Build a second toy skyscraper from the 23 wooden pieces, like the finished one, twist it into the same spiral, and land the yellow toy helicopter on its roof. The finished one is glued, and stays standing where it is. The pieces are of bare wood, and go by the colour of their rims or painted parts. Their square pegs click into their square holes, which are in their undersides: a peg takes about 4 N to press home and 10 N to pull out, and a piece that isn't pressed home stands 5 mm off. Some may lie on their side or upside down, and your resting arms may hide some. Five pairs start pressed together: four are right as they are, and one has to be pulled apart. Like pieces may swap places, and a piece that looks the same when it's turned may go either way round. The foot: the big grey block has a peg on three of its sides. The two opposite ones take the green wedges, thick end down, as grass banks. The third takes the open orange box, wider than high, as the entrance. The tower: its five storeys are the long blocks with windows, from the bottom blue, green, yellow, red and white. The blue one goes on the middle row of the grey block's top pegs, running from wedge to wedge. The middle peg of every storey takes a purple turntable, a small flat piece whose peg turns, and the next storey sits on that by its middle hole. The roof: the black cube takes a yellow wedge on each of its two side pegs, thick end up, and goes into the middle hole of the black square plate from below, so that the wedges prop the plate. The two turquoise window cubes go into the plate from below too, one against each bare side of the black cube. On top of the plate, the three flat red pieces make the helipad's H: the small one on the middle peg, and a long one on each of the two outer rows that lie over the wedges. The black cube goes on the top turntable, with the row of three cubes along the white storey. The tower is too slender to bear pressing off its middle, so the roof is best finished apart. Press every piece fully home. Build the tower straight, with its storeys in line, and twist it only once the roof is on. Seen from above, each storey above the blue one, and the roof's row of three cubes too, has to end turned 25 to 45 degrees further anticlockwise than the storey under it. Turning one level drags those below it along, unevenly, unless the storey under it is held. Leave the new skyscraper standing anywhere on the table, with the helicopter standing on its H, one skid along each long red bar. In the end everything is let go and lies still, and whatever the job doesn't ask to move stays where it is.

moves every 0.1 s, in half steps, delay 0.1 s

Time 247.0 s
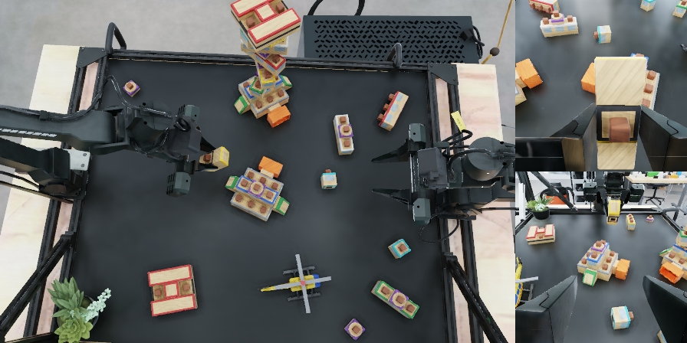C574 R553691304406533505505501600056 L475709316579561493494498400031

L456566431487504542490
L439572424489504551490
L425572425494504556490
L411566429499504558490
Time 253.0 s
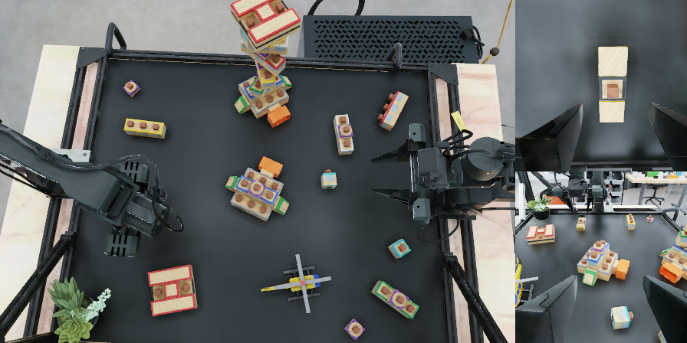C574 R553691304406533505505501600056 L431721288498600501495501400056

hold
hold
L502498501499500498500
L505492503496500491500
L513488507492500481500
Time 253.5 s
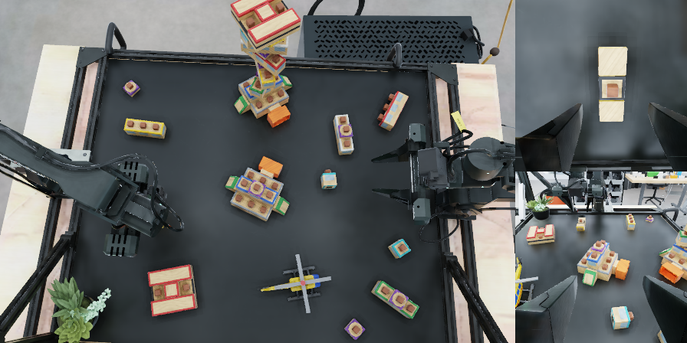C574 R553691304406533505505501600056 L431721289499600500495500400056

L517482513489500472500
L520476518487500463500
L524468521486500457500
L525462525488500451500
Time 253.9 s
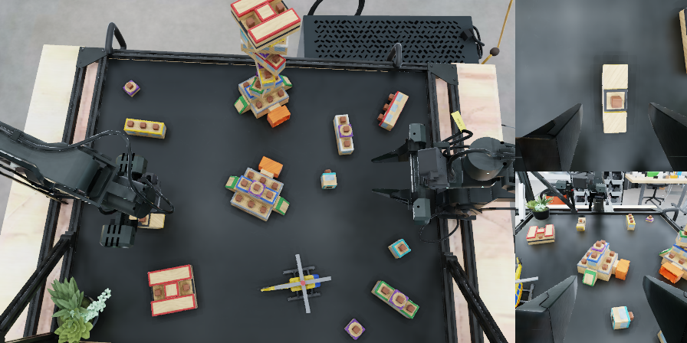C574 R553691304406533505505501600056 L434716291520598492495493400056

L525458529489498446500
L525454531492498442500
L521452532497498441500
L516448535499496440500
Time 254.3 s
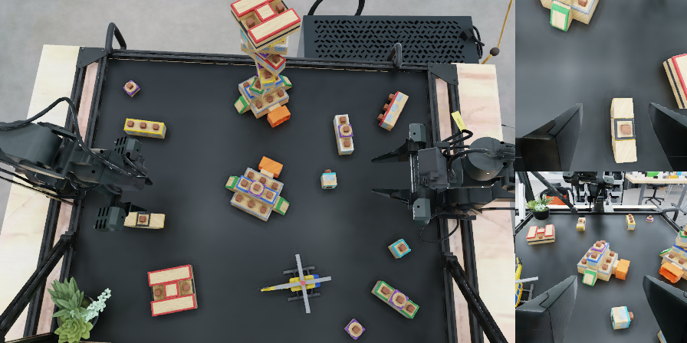C574 R553691304406533505505501600056 L440708297555582486492489401056

L513450537502494443500
L509450536504494445500
L504454532507494450500
L501460529507492456500
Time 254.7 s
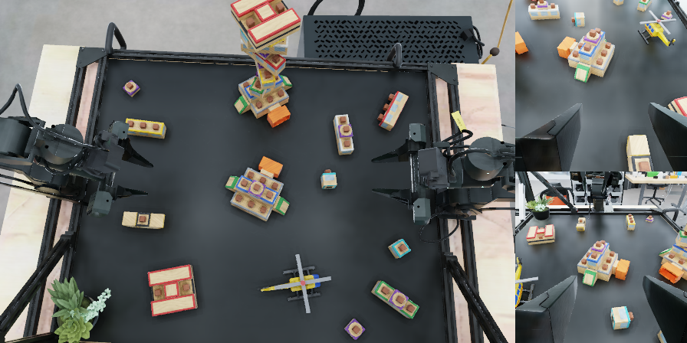C574 R553691304406533505505501600056 L442698304583555490492493401056

L498466522507494465500
L497474518507494475500
L499484510504496485500
L499494504502500494500
